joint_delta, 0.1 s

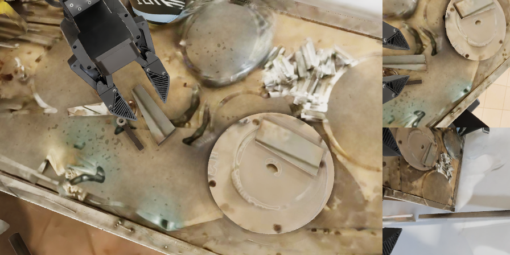R joints 59 -8 -45 -159 -26 43 33, 262 -326 162, 77 23 -60, 28 -96 -1, 103. L joints -84 39 -106 -92 20 5 -61, 394 66 48, -26 -34 -91, -79 61 0, 42. Camera 222 -151 707, 23 21 -95, 35 -93 -12

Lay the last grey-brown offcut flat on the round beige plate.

L523485498532496480509500
